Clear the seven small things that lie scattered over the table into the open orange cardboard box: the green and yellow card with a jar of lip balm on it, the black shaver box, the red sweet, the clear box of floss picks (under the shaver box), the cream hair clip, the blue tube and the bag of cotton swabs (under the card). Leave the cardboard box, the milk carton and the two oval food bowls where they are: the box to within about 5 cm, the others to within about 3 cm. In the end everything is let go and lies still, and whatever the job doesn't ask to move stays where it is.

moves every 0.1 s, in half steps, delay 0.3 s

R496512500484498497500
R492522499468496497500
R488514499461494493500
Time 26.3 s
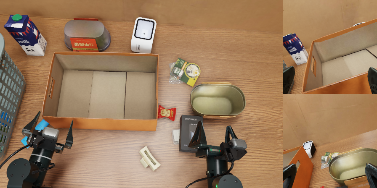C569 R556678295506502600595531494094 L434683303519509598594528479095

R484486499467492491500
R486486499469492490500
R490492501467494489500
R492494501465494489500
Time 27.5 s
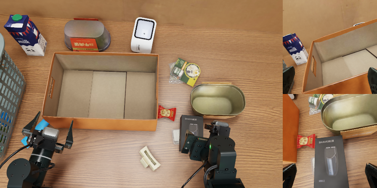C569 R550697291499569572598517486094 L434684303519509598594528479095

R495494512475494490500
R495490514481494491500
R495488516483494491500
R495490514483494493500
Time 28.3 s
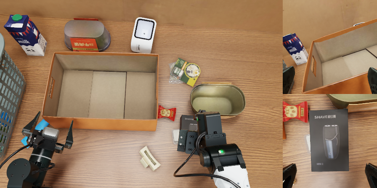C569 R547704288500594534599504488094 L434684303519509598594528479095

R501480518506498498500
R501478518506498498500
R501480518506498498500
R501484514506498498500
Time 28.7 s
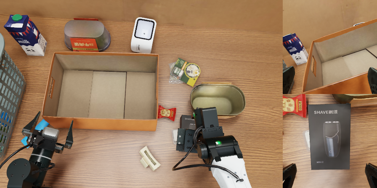C569 R546705287501596528599502489094 L434684303519509598594528479095

R500494506
R500496504
R500498504
R498498502
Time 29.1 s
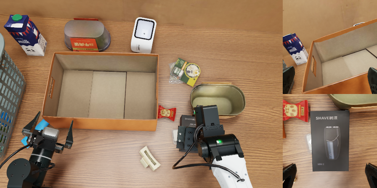C569 R546703289502595530599501490094 L434684303519509598594528479095

hold
hold
hold
hold
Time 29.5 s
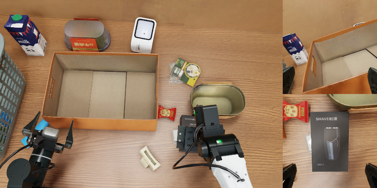C569 R546703290502595530600501490094 L434684303519509598594528479095

R501518508
R499536516
R501562516
R504580502492498499500
R507570489488498499500
R507560485488498499500
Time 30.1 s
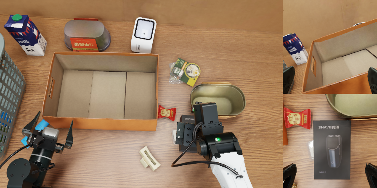C569 R546704294501594535600502491094 L434684303519509598594528479095

R507554489492500499500
R507556487492502501500
R509552483490502501500
R509542481490502501500
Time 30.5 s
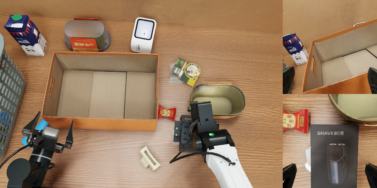C569 R545712297502594534600501492094 L434684303519509598594528479095

R509538483492502501500
R509536483492502501500
R509538481492502501500
R511540481492502501500
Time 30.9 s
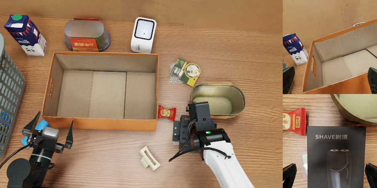C569 R545716298502594534600501492094 L434684303519509598594528479095

R511538481492502501500
R510532477490502501500
R508526475492502501500
R508522477492502501500
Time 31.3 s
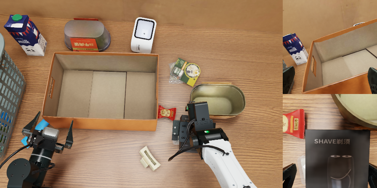C569 R545719299502594534600501493094 L434684303519509598594528479095

R508522477492502501500
R508520479492502501495
R508520477492502501495
R507518481494502500490
R503510488496500502490
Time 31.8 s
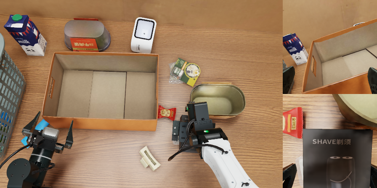C569 R545720299502594533600501493093 L434684303519509598594528479095

R500504496498500502490
R498502500500500502490
R498502500500500500490
R498500500500500500490
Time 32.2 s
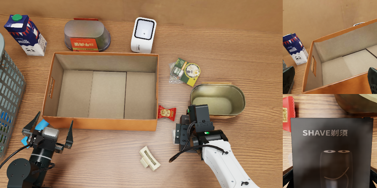C569 R546722297503595531600500492082 L434684303519509598594528479095

R498500500500500500490
R498502500500500500490
R498500500500500500490
R500502500500500500495
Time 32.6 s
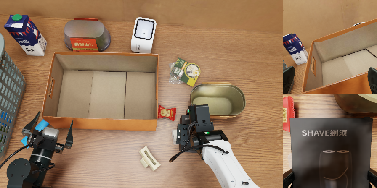C569 R547722297503595531600500491073 L434684303519509598594528479095

R500502500500500500495
R500502500500500500495
R500502500500500500505
hold
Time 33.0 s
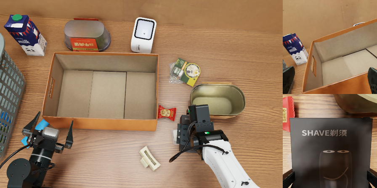C569 R547722297503595531600500491073 L434684303519510598594528479095

R500502498
R497482484
R494464470
R487428461498502500500
R480396472500504500500
R465364509508506501500
R455340546518508501500
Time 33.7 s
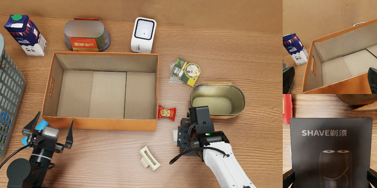C569 R547721291503597525600499492073 L434684303519510598594528479095

R449336566522510500500
R450344572522510500500
R448364576520510500500
R448378574518508499500
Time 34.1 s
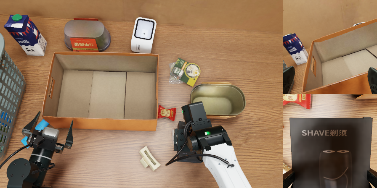C569 R541704287503598519600499493073 L434684303519510598594528479095

R447396568516506499500
R449408564518506499500
R448424558516506499500
R446434556514504499500
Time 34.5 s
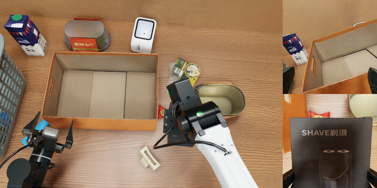C569 R531686298503597523600499491073 L434684303519510598594528479095

R444446557514504499500
R440454557514502499500
R440462555514502499500
R438466555516502499500
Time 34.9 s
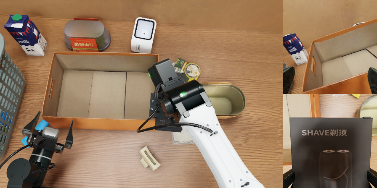C569 R521679308503597526600499492073 L434684303519510598594528479095

R440474553516504499500
R438478551516504499500
R442490551516504499500
R444500549516506499500
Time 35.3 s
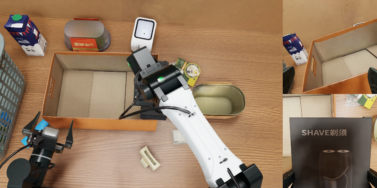C569 R510678316503596528600499493073 L434684303519510598594528479095

R451512544514508499500
R455522538512510499500
R464530531510514501500
R468534527510514501500
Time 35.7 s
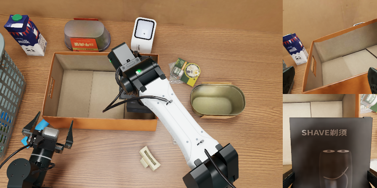C569 R500684323504596529600498493073 L434684303519510598594528479095

R477540518508516501500
R485554507504516498500
R490566501502516496500
R490568501502516498500
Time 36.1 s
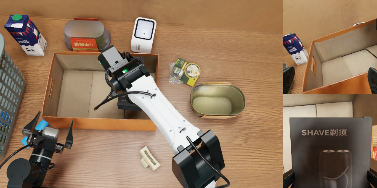C569 R493693327504595530599500488073 L434684303519510598594528479095

R492566499502518498500
R496558496504518498500
R498536498504514498500
R500526498506512498500
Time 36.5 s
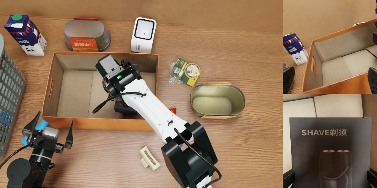C569 R491707328505596528598500482073 L434684303519510598594528479095

R498520502508512499500
R498520500506510498500
R500518498504510496500
R500510500506508498500
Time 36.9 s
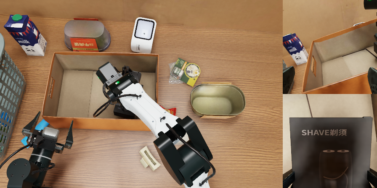C569 R490717327506596527597501475073 L434684303519510598594528479095

R500504504508506497500
R500502504508504497500
R500502506506502496500
R500504504506502496500
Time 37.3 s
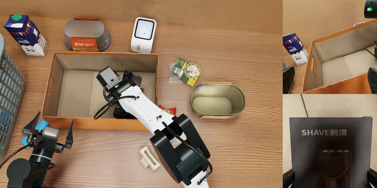C569 R490722326507596526596501472073 L434684303519510598594528479095

R500504506506502496500
R500498506506502496500
R500496506506500496500
R500494504506500496500
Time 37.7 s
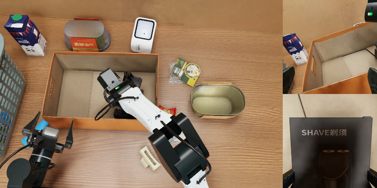C569 R490724326507596526596501471073 L434684303519510598594528479095

R500494504506500496522
R500494504506502496522
R502494504504502496512
R500494502
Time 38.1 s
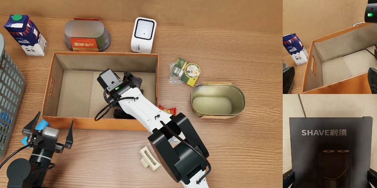C569 R490725326507596527596502471077 L434684303519510598594528479095

R500496502
R500496502
R500496502
R498496502
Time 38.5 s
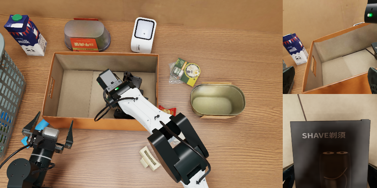C569 R490724326508596528596501471093 L434684303519510598594528479095

R498496502
R496496502
R496496502
R496496502
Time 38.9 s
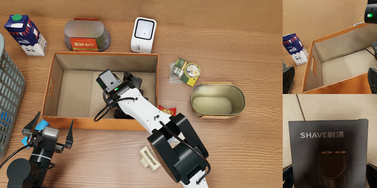C569 R490724326509595529595500470093 L434684303519510598594528479095

R496498502
hold
hold
hold
hold
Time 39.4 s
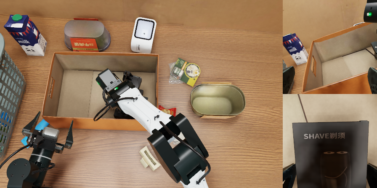C569 R490724326509595529595500470093 L434684303519510598594528479095

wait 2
R496478504504500504500
R495456508509500507500
R497420508509506509500
R499386508507514511500
R503348510509526515500
R507328509514536519500
R520334498516544521500
R531348487518550521500
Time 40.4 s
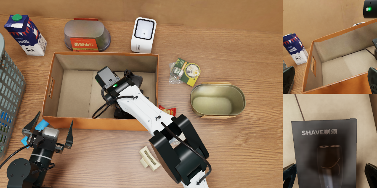C569 R491718325511596526594498467093 L434684303519510598594528479095

R544374478517552517500
R554390476517552515500
R566412477515552513500
R574428476515552513500
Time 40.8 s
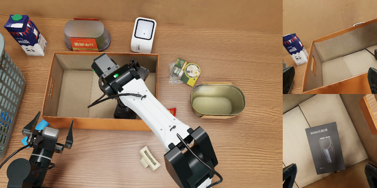C569 R493696322511596526586504450093 L434684303519510598594528479095

R586448473511552511500
R593470462507550507500
R593490460502548506495
R591500459502548506495
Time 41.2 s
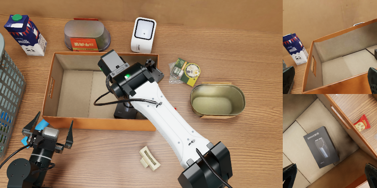C569 R501684318512595529571511431093 L434684303519510598594528479095

R589510459502546506494
R585516459502544506500
R577526462502542506500
R571536460498538504500
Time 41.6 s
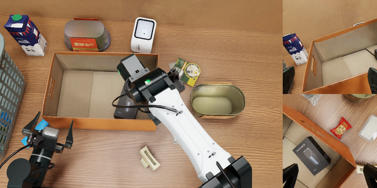C569 R513684312517596524553512416088 L434684303519510598594528479095

R563546461496534504500
R555552460494530502500
R547556458492526503500
R541560459492524505500
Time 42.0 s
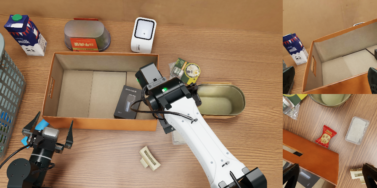C569 R524689306521596519535511407086 L434684303519510598594528479095

R530538470496518504500
R526534472496516504500
R522532474496516506500
R526536472494516506500
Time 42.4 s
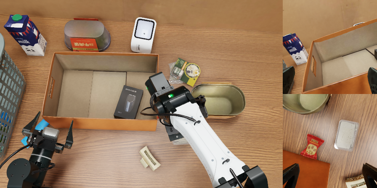C569 R531699301524596512524506403086 L434684303519510598594528479095

R520526476496512504500
R516524479498510504500
R515522481498510504500
R516522479496510504500
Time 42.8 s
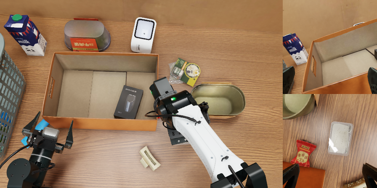C569 R533705298525597508518503402086 L434684303519510598594528479095

R517520481498510504500
R515522481498510504500
R514520479496508504500
R515520481496508504500
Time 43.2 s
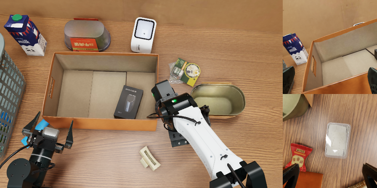C569 R535708297525597506515502401086 L434684303519510598594528479095

R513516483496508504500
R511514485498506504500
R511510485498506504500
R511510485498506502500
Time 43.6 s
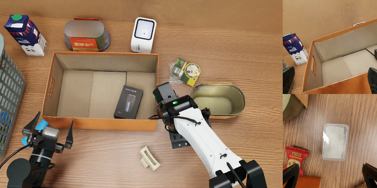C569 R535710296525597505513501401086 L434684303519510598594528479095

R509508487498504502500
R509508487
R507504491
R504498496
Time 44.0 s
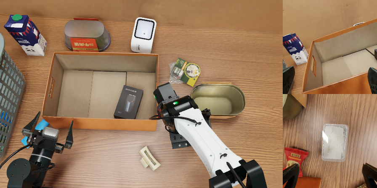C569 R536711295525597504512501401086 L434684303519510598594528479095

R500496498
R500496500
hold
hold
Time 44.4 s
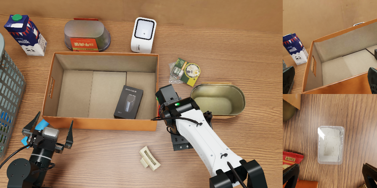C569 R537712294524597503510500401086 L434684303519510598594528479095

hold
R504516500500502500500
R508532501500506502500
R512550497496506500500
R514558495494506500500
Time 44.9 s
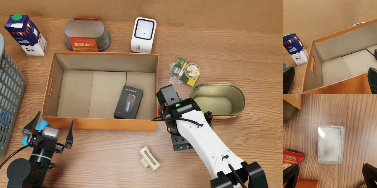C569 R537712294523597504510501401086 L434684303519510598594528479095

R511552491492504499500
R511548489490502497500
R507542493492500497500
R509542493492500497500
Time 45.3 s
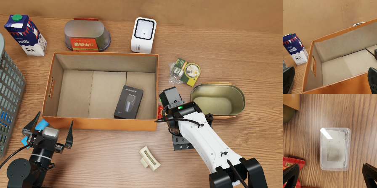C569 R538718295522597506507504400086 L434684303519510598594528479095

R509538491492498497500
R507532491494498496500
R507530491494496496500
R507530491492498497500
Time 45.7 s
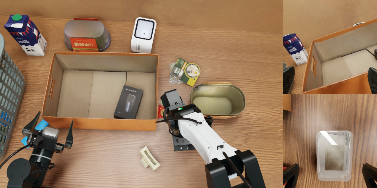C569 R539723295522597505505504400086 L434684303519510598594528479095

R509530491492498497500
R507530493492498497500
R507524491492496497500
R505520492492496497500
